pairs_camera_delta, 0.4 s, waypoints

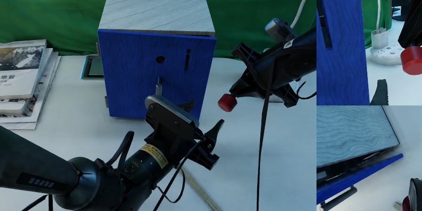R 161 -33 534, -40 29 87, 74 66 11, 10. L 83 20 497, 66 -48 58, 75 54 -40, 60. Camera 516, 3 -69 -72

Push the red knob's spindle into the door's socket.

R: position x=+0 y=+0 z=+0 rotation rx=+0.0 ry=+0.0 rz=+0.1 grip=-10 | L: position x=+19 y=+2 z=-3 rotation rx=+1.9 ry=+0.2 rz=-0.5 grip=+1
